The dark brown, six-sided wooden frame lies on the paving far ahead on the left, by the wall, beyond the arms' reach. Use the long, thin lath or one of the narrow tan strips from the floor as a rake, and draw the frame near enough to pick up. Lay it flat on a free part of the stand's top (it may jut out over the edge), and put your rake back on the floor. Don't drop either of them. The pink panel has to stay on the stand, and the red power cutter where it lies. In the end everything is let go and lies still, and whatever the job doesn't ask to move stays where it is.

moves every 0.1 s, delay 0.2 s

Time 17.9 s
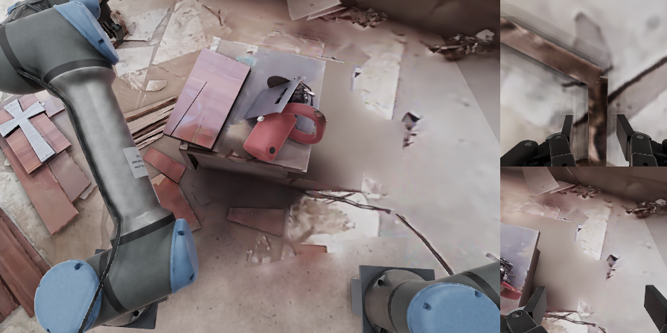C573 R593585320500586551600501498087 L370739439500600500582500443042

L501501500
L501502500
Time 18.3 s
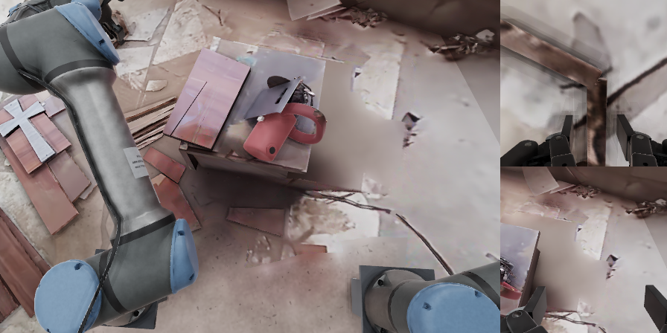C573 R593585320500586551600501498087 L370740439500600500582500443042

L500502500
hold
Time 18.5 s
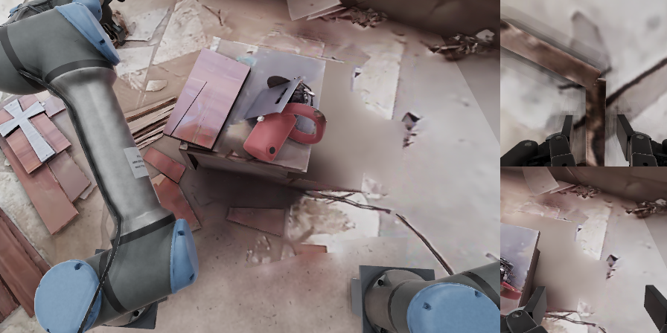C573 R593585320500586551600501498087 L370740439500600500582500443042

hold
hold
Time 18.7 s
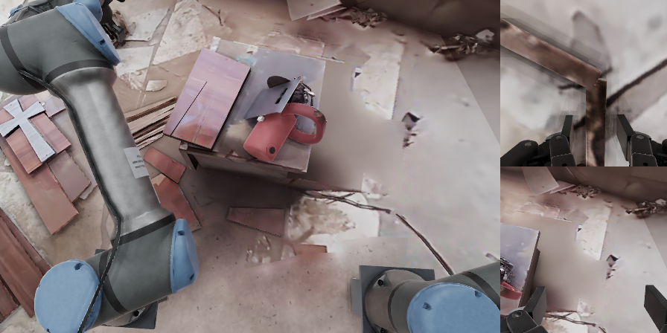C573 R593585320500586551600501498087 L370741439500600500582500443042

hold
L500500500500500500460
L500499500500500500460
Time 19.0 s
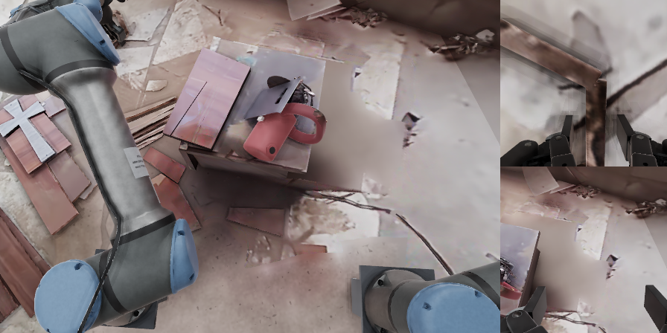C573 R593585320500586551600501498087 L370741439500600500582500443042

L500499500500500500460
L500499500500500500475
